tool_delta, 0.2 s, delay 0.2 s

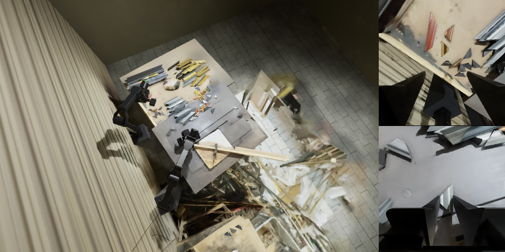R -10 1280 221, -11 91 39, 94 -4 34, 25. L -364 1210 500, 0 100 2, 96 1 -28, 86. Camera 1340, 0 97 24, 100 0 0

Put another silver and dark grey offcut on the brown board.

R505501476500500500495 L500500500500500500500
